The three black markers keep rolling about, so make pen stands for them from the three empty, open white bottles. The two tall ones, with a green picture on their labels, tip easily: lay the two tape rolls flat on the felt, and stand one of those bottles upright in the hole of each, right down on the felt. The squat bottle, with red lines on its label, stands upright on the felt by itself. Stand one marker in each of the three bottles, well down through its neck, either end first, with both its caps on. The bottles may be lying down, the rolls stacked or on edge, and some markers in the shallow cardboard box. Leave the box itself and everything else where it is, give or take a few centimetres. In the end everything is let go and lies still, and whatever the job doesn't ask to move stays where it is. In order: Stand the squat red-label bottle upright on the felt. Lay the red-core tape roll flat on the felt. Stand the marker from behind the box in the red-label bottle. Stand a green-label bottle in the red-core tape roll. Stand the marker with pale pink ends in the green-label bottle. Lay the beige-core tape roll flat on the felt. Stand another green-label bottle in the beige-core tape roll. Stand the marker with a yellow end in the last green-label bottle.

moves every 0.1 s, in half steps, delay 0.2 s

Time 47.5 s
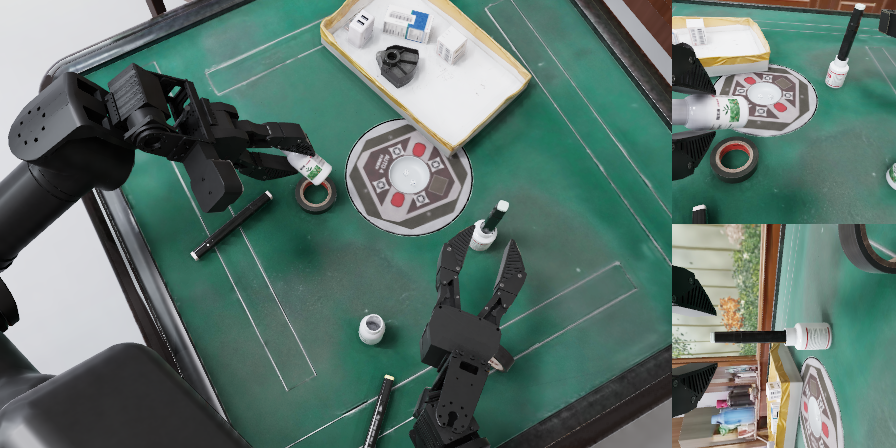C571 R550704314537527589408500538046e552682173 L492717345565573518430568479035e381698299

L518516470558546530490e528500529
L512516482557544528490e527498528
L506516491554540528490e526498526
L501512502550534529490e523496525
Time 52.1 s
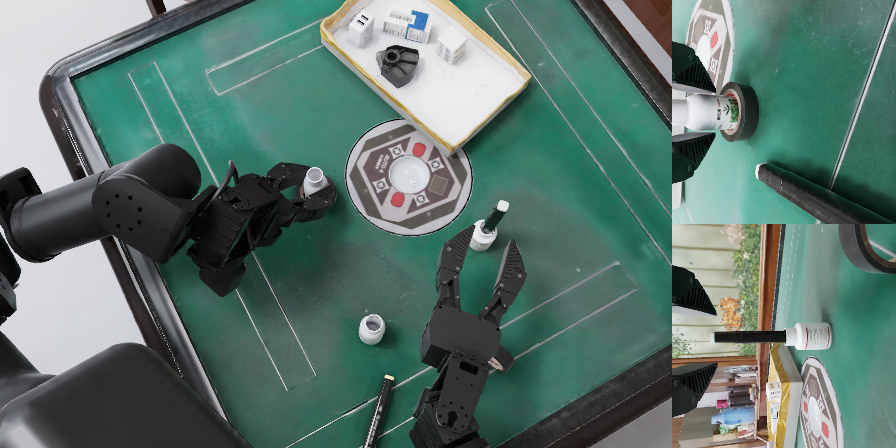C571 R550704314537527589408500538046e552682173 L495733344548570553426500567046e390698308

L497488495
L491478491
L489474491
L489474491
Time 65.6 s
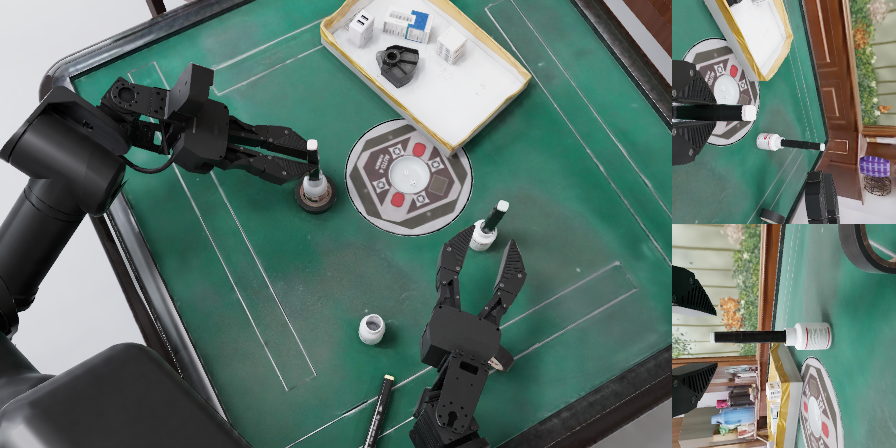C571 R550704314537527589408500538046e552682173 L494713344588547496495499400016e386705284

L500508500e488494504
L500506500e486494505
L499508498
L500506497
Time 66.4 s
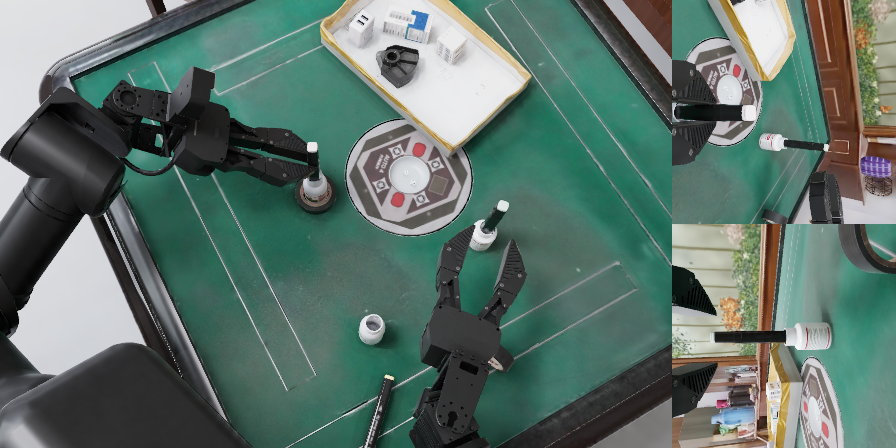C571 R550704314537527589408500538046e552682173 L494715344588547495495499400016e385704284

hold
L500500500500500500531
L500500500500500500531
L500500500500500500526
L500500500500500500511
L494490502
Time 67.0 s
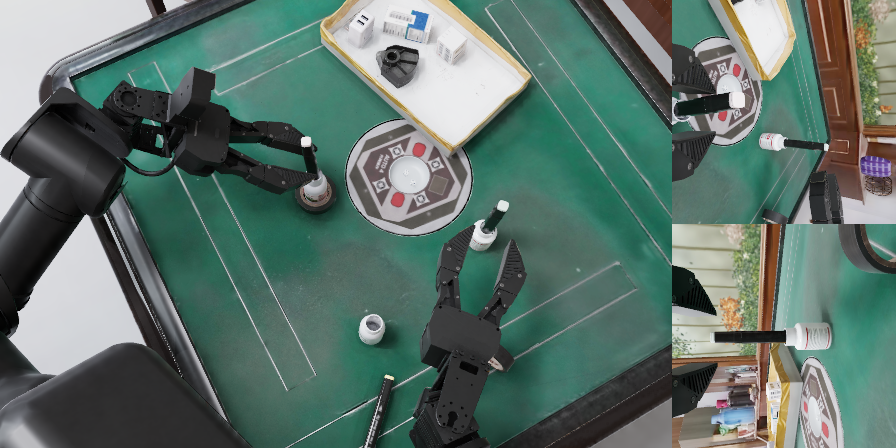C571 R550704314537527589408500538046e552682173 L494715344588547495495499400043e384704284

L487480502
L482474503
L481474501
L481474501
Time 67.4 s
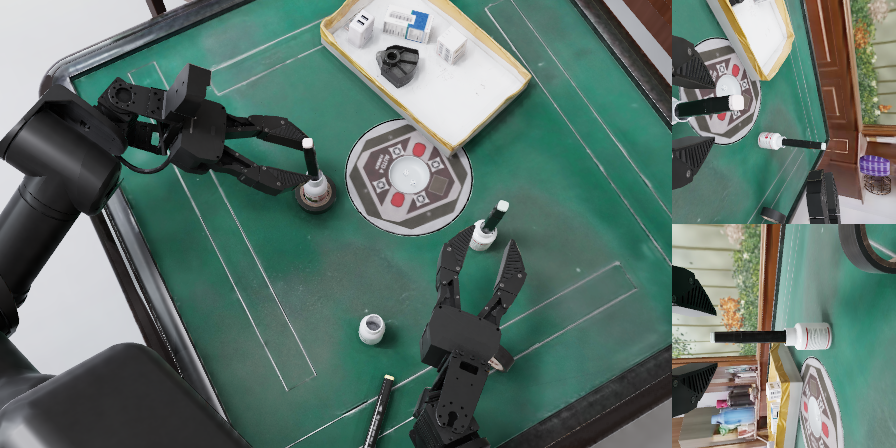C571 R550704314537527589408500538046e552682173 L492712344588547495495499400046e384704285

L482474503
L485480503
L485480503
L484476502
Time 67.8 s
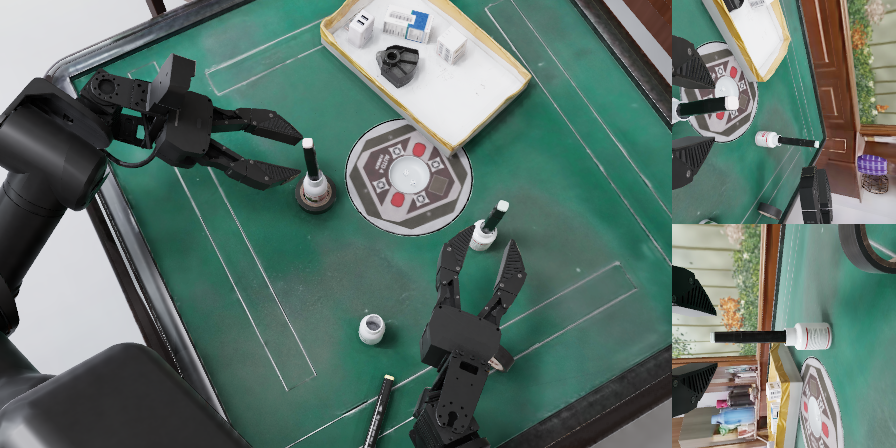C571 R550704314537527589408500538046e552682173 L489708344588547495495499400046e382703285

L482474503
L482474503
L481474501
L481474501
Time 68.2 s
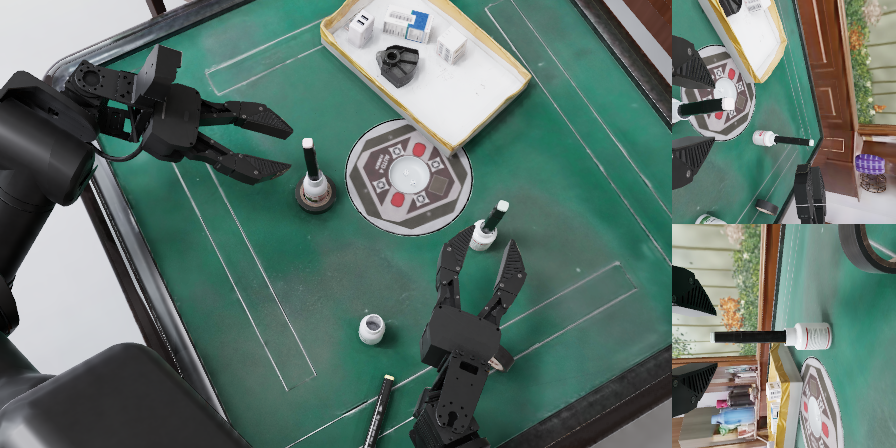C571 R550704314537527589408500538046e552682173 L486703344588547495495499400046e381702286

L487480502
L492490503
L498496501
hold
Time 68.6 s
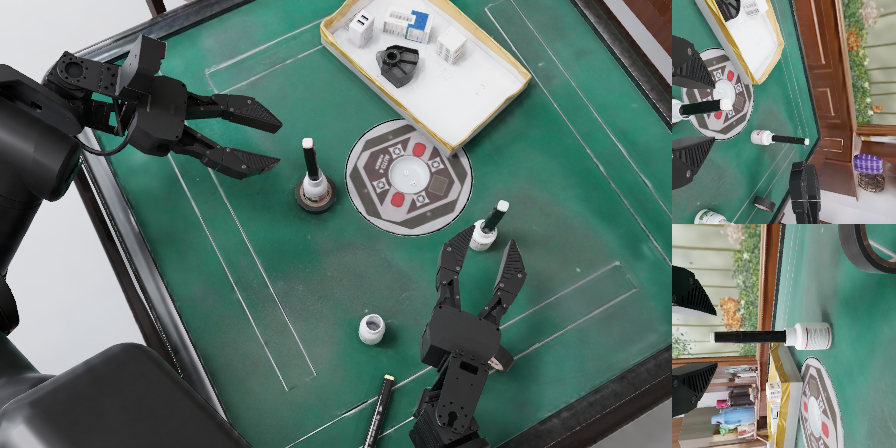C571 R550704314537527589408500538046e552682173 L483699344588547495495499400046e380702287

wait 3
R502502499e500500500
R504506495496502505500e504496502
R509512489491506509500e510492503
R517514486490510510500e515486504
R518516480486510512500e518482504
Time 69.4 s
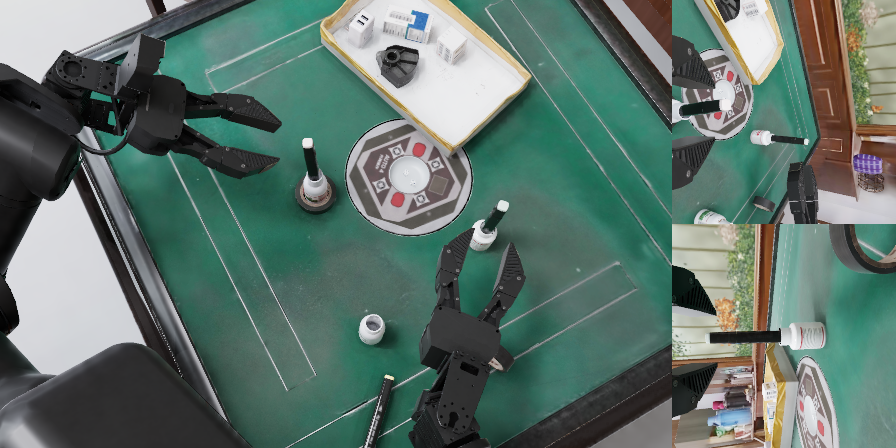C571 R550707313537531587408498540046e553681173 L483699344588547495495499400046e380702287

R515524472483510514500e520478503
R516524467479512515500e522476504
R514526461477512516500e523474505
R510524456476510515500e522472504
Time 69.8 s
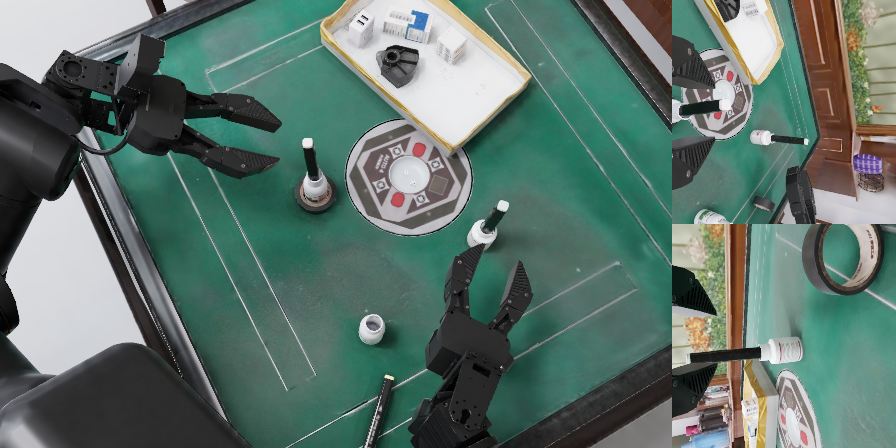C571 R554712307540547579413494548046e556678174 L483699344588547495495499400046e380702287

R509524450473510514500e521470502
R505520448473510514500e522470504
R501514446473510514500e520470503
R498512445474508511500e518472502
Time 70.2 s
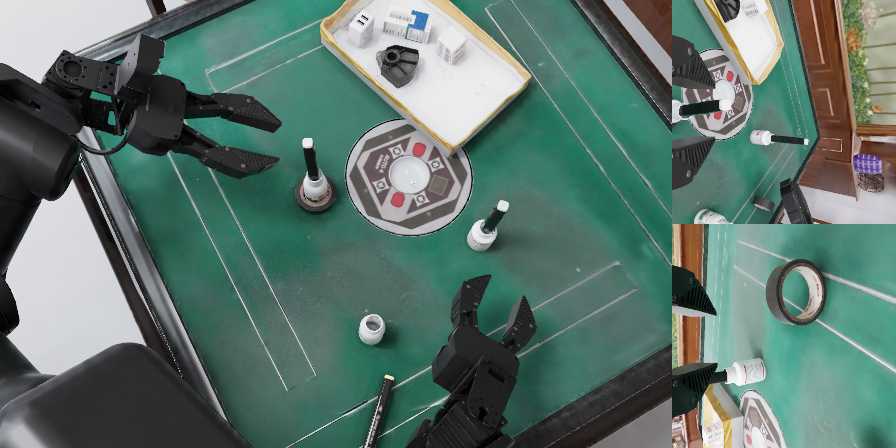C571 R555718296539565565418494556046e560672174 L483699344588547495495499400046e380702287

R499506450477506509500e514476500
R496504453479504508500e512478499
R497500461483502507500e510480497
R499498471488502504500e508484497
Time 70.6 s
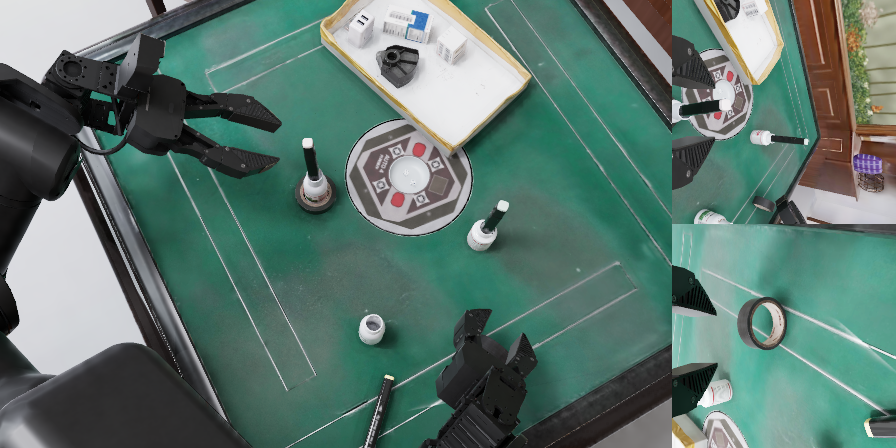C571 R554720286537578551421497561046e563668175 L483699344588547495495499400046e380702287

R500498483492502503500e504492499
R498500494e502498499
hold
hold
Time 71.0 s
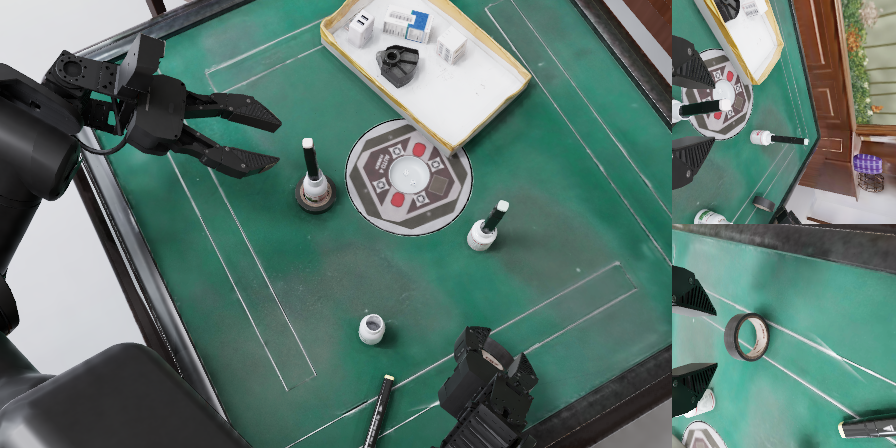C571 R553720281534583544422499562046e564665174 L483699344588547495495499400046e380702287

hold
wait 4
R500500500500500500540
R500500500500500500540
R500500500500500500533
